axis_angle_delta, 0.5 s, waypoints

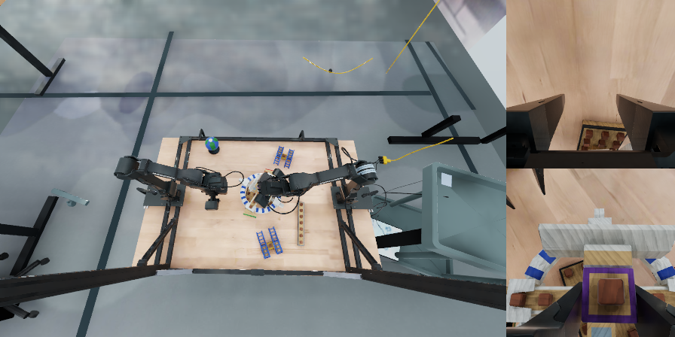R 10 -14 171, 33 52 -79, 84 -54 -1, 31. L -4 204 75, 0 -26 -97, 100 -2 1, 55. Camera -290 22 1046, 41 1 -91, 2 -100 0

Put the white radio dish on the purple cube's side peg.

right position: 0.0 -0.1 -1.0; rotation: -1.00 -0.06 0.04 0.4; gripper: 0.0
left position: 0.0 0.0 0.0; rotation: -0.78 0.35 0.52 0.1; gripper: 5.5
